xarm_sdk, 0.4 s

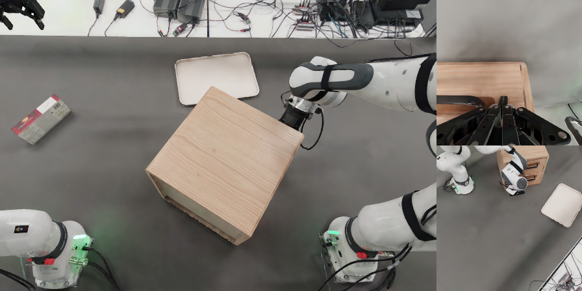R 318 261 134, -57 38 -73, -56 -83 1, 0. Camera -44 515 1044, 39 -4 -92, -4 -100 2
arm.set_servo_cartesian([318.1, 261.1, 133.6, 179.6, 43.0, -34.6])
arm.set_gripper_position(0)

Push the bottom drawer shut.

arm.set_servo_cartesian([330.7, 252.0, 145.4, 179.5, 43.2, -34.7])
arm.set_gripper_position(397)
